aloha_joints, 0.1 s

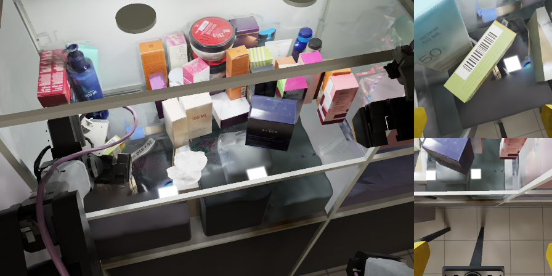R joints -21 63 91 -91 -10 -18, 194 -274 313, 48 -1 -88, -2 -100 0, 94. L joints 5 93 49 -12 9 18, 385 235 61, 56 -11 -82, -26 -96 -5, 94. Camera -101 97 820, 55 -12 -83, -22 -98 0
[0.082, 1.616, 0.855, -0.214, 0.156, 0.310, 1.00, -0.370, 1.099, 1.589, -1.582, -0.169, -0.311, 1.00]

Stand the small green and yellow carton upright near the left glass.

[0.063, 1.695, 0.862, -0.118, 0.144, 0.285, 1.00, -0.370, 1.099, 1.589, -1.582, -0.169, -0.311, 1.00]
